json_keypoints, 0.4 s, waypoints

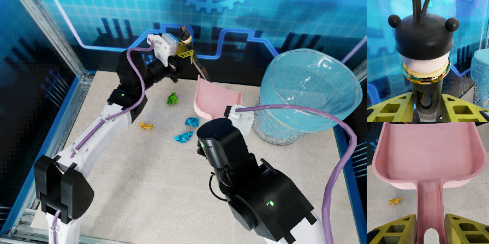R 382 -52 309, 74 15 -65, -10 -94 -33, 24. L 625 46 335, 72 -69 7, -69 -72 -3, 23. Camera 174 -8 763, 45 7 -89, 13 -99 -1
{"right": {"points": [292.2, -70.5, 387.1, 383.7, -31.5, 316.3, 379.4, -73.2, 301.8]}, "left": {"points": [538.7, 128.6, 326.1, 610.6, 30.5, 334.5, 640.1, 61.5, 335.7]}}

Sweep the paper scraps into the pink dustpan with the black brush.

{"right": {"points": [280.2, -32.1, 334.1, 372.1, -14.8, 258.2, 369.2, -33.9, 253.0]}, "left": {"points": [553.5, 125.8, 311.0, 636.0, 38.4, 318.8, 649.3, 53.3, 319.1]}}
